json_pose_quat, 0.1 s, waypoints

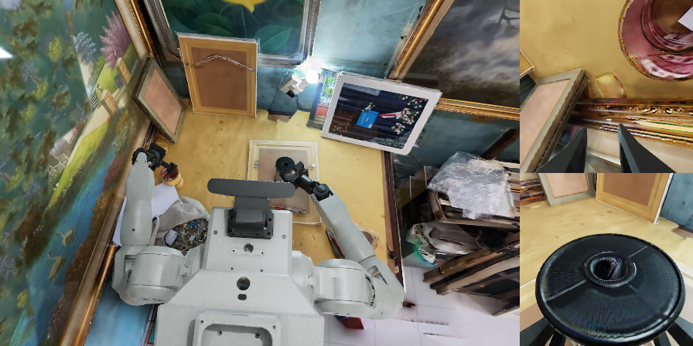R 572 -115 115, 65 71 -28, 74 -68 0, 65. L 572 461 175, 57 7 -82, -74 48 -47, 27. Camera -123 -29 1325, 49 3 -87, 7 -100 1
{"right": {"position": [0.572, -0.115, 0.115], "rotation": [0.239, -0.733, -0.323, -0.548], "gripper": 0.065}, "left": {"position": [0.572, 0.461, 0.175], "rotation": [0.275, -0.494, 0.816, -0.122], "gripper": 0.027}}

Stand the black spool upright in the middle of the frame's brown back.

{"right": {"position": [0.574, -0.115, 0.115], "rotation": [0.247, -0.724, -0.326, -0.556], "gripper": 0.055}, "left": {"position": [0.572, 0.461, 0.176], "rotation": [0.275, -0.496, 0.814, -0.123], "gripper": 0.028}}
